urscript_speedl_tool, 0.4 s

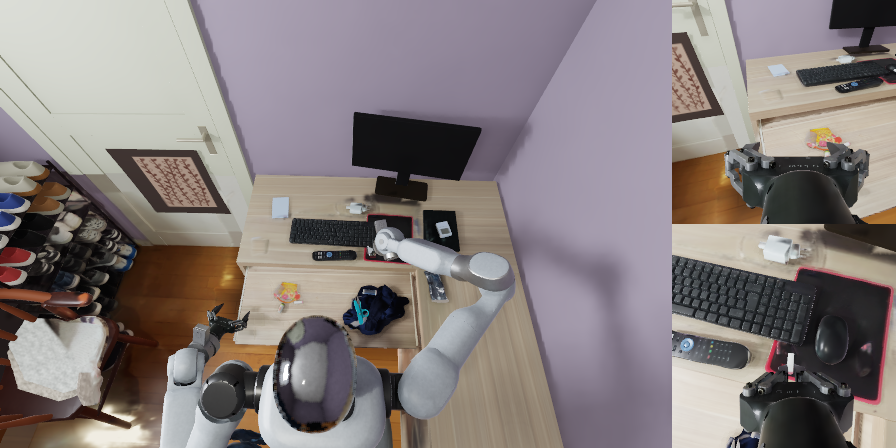R 141 1290 671, -7 94 35, 98 0 18, 10. L -381 1220 415, 21 57 79, 96 2 -28, 102. Camera 1422, -1 85 53, 100 2 0

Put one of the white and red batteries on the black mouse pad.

speedl(in_tool([-0.007, 0.019, 0.034, 0.00, -0.01, 0.02]), a=5) # right
rq_move(255) # right
speedl(in_tool([0.000, 0.000, 0.000, 0.00, 0.00, 0.00]), a=5) # left
rq_move(0) # left
